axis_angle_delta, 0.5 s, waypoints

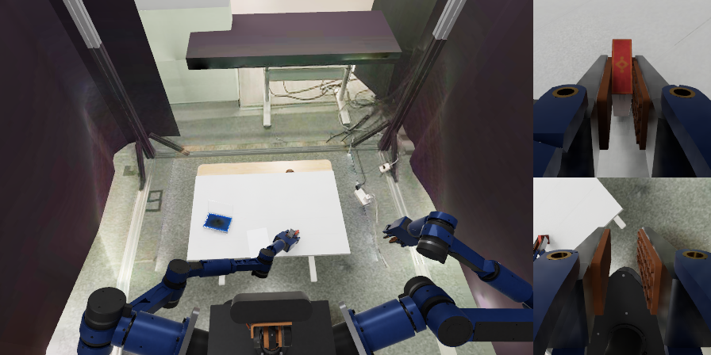R 274 -430 451, 28 0 -96, -65 -73 -19, 16. L 488 -156 41, 56 -47 -69, -64 -77 0, 10. Camera -137 10 1434, 57 -2 -82, -4 -100 0

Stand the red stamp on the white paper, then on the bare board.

right gripper: 0.4
left position: 0.0 0.0 -0.6; rotation: -0.53 0.64 0.56 0.1; gripper: 0.4
